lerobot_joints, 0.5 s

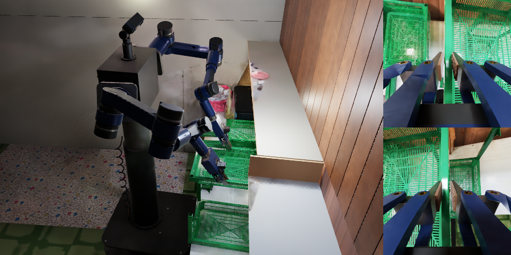R joints -12 42 -113 49 59 96, 445 -219 297, 49 12 -86, 2 -99 -13, 14. L joints 1 81 -84 123 -70 76, 441 33 300, 50 -9 -86, 3 -99 12, 14. Torso joints 203. Base. Camera 497 -1361 1366, -15 81 -56, 98 18 0
{"right_j1.pos": -12.5, "right_j2.pos": 41.9, "right_j3.pos": -113.3, "right_j4.pos": 49.0, "right_j5.pos": 58.6, "right_j6.pos": 95.6, "right_grip.pos": 19, "left_j1.pos": 1.2, "left_j2.pos": 81.1, "left_j3.pos": -84.1, "left_j4.pos": 123.3, "left_j5.pos": -69.7, "left_j6.pos": 76.2, "left_grip.pos": 19, "t1.pos": 203.4, "forward.pos": 0.0, "left.pos": 0.0, "turn_left.pos": 0.0}

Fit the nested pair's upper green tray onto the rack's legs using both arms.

{"right_j1.pos": -12.5, "right_j2.pos": 41.9, "right_j3.pos": -113.3, "right_j4.pos": 49.0, "right_j5.pos": 58.6, "right_j6.pos": 95.6, "right_grip.pos": 0, "left_j1.pos": 1.2, "left_j2.pos": 81.1, "left_j3.pos": -84.1, "left_j4.pos": 123.3, "left_j5.pos": -69.7, "left_j6.pos": 76.2, "left_grip.pos": 0, "t1.pos": 203.4, "forward.pos": 0.7, "left.pos": -24.6, "turn_left.pos": -0.3}
